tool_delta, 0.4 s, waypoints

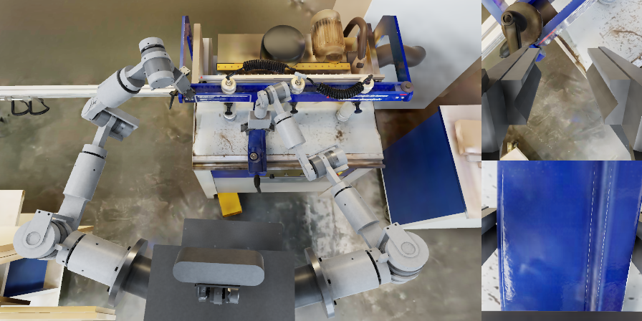R 94 1266 541, 0 100 4, 100 0 1, 74. L -187 928 555, 5 97 23, 78 11 -62, 33. Camera 1279, 1 95 31, 100 -2 0

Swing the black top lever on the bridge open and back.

R500500500500500500459 L506448500494498471501
